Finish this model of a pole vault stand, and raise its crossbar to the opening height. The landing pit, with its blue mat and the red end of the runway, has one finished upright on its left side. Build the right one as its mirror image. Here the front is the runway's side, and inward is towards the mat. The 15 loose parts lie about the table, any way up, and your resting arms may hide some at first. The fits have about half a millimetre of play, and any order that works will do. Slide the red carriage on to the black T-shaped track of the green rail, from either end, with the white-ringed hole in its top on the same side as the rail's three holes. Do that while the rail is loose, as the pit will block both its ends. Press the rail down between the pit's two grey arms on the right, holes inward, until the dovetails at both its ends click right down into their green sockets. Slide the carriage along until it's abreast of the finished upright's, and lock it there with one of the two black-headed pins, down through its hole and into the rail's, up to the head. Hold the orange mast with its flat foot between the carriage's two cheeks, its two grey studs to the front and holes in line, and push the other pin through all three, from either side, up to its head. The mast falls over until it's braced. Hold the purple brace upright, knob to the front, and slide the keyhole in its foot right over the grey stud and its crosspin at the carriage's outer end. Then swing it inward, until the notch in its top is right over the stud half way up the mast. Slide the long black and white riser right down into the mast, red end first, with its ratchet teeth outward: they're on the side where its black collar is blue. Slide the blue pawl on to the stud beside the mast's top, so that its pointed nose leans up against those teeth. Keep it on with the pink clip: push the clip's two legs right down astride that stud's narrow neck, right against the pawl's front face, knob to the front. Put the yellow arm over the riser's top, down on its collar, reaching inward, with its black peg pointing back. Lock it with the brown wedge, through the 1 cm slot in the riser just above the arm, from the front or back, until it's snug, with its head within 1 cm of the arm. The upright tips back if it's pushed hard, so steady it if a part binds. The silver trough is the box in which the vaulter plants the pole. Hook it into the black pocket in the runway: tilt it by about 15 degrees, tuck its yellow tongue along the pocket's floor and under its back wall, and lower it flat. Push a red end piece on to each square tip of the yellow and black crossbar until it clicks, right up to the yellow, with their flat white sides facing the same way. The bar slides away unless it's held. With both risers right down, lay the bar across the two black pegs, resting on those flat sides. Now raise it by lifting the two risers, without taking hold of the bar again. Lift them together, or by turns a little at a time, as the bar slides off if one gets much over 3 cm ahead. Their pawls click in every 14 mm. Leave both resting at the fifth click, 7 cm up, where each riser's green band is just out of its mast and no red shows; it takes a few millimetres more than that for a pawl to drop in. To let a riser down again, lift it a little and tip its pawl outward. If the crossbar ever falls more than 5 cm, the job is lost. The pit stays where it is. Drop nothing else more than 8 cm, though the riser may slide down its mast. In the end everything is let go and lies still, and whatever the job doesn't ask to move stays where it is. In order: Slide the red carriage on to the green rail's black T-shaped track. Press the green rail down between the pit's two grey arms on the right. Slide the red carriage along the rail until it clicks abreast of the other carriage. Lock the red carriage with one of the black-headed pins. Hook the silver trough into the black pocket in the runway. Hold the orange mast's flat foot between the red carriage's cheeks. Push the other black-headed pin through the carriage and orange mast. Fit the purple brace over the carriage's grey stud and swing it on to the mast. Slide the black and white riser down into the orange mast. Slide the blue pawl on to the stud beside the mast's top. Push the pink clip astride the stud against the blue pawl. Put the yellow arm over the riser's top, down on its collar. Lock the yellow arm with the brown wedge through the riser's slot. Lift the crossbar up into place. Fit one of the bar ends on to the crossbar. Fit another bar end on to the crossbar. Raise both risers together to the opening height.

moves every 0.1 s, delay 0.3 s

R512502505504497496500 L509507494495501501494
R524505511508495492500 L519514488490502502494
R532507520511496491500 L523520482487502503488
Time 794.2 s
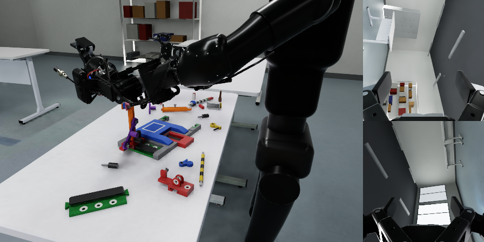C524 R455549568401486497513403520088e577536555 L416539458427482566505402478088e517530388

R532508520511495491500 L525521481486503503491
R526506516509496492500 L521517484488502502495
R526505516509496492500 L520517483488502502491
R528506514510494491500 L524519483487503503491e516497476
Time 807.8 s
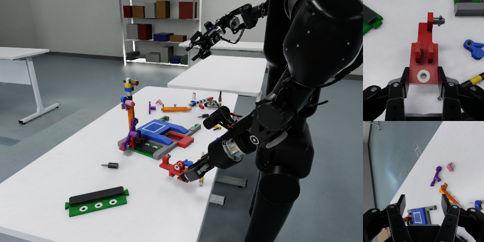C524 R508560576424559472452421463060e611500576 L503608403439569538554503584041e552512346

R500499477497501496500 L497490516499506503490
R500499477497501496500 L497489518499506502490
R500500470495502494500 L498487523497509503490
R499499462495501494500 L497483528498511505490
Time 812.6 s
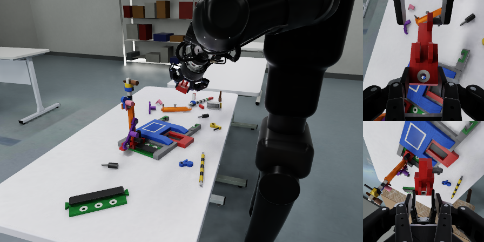C524 R507560488460576449410457507042e575490563 L500571477475567570590543491041e517510373

R498505497
R499506496
R498506496499500500500
R498507497
R499507497
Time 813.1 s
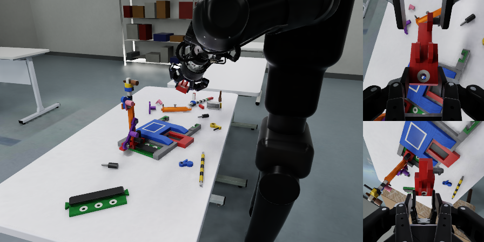C524 R506561487459576449410457507042e574491562 L500571478475567570590543491041e517510373

R499506496499500500500
R498506496
R498506497
R498506497
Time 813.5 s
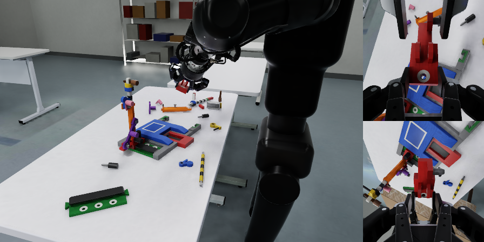C524 R505563485459575448410457508042e572493561 L500571478475567570590543491041e517510373

R498507497
R499505498
R499504497
R498505497
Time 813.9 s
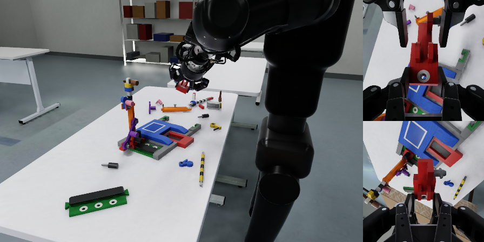C524 R504565484459575448410457508042e571494560 L500571478475567570590543491041e517510373

R499505498
R499505498
R498505497
R499504498
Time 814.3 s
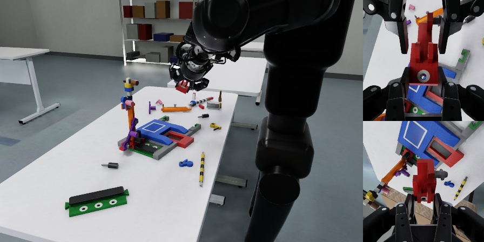C524 R503567483459575448410457508042e569495560 L500571478475567570590543491041e517510373

R500503499
hold
hold
hold
